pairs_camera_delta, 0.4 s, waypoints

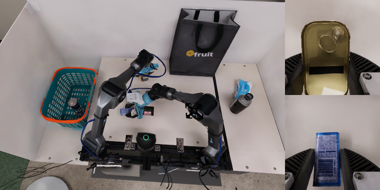R -84 91 989, -68 46 57, -12 -84 53, 40. L 6 -132 1083, -5 21 98, 98 -20 9, 54. Camera 1093, 0 -50 -87

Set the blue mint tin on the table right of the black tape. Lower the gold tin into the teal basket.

R: position x=-2 y=-13 z=-14 rotation rx=+1.5 ry=-0.5 rz=+0.3 grip=-40 | L: position x=-1 y=-16 z=-21 rotation rx=+2.3 ry=+1.4 rz=-0.9 grip=-41
